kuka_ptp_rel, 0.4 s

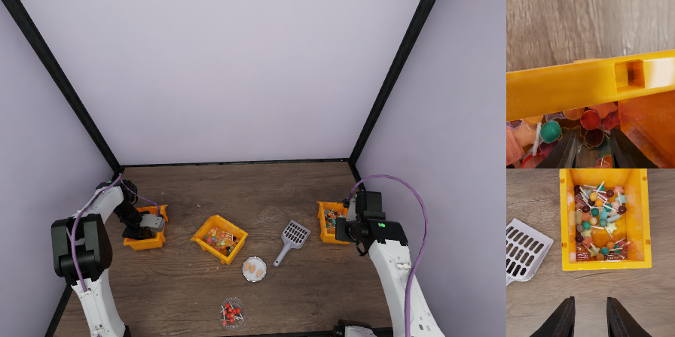R joints -10 68 61 -53 0 -1, 289 -352 177, 48 -8 -87, -16 -99 0, 22. L joints 9 126 98 -76 12 102, 362 327 34, -20 -25 -95, -98 5 19, 22. Camera -55 -30 873, 66 -5 -75, -5 -100 1

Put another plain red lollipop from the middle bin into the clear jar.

R: GRIP(21.5)
L: PTP_REL {A1 -0.26, A2 0.37, A3 -0.04, A4 0.51, A5 0.06, A6 -0.24}
L: GRIP(23.0)
